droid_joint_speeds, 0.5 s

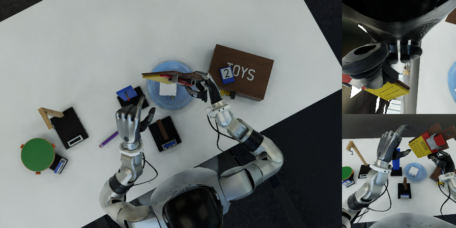R joints 3 -49 15 -28 39 4 -27, 317 -136 225, 50 83 22, -85 52 -1, 17, tips -4 -74 135, -5 -106 132, 5 -76 88, 19 -80 86, 30 -85 75. L joints -22 28 -35 -41 36 32 13, 297 0 310, 54 -83 -18, 49 13 86, 59, tips -8 61 138, -8 135 134, 7 79 84, 22 81 85, 36 82 77. Camera 183 -22 1339, 6 -3 -100, -40 -92 0

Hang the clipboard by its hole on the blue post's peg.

[0.01, -0.28, -0.01, 0.08, -0.04, -0.01, 0.35, 1.00, 0.000, 0.000, 0.000, 0.000, 0.000, 0.000, 0.000, 0.000, 0.000, 0.000, 0.000, 0.000, 0.000, 0.000, 0.000, 0.54, 0.51, 0.84, -0.14, -0.64, -0.30, -0.41, 0.45, 0.003, 0.009, -0.001, 0.003, -0.011, 0.002, 0.000, 0.000, 0.000, 0.000, 0.000, 0.000, 0.000, 0.000, 0.000]
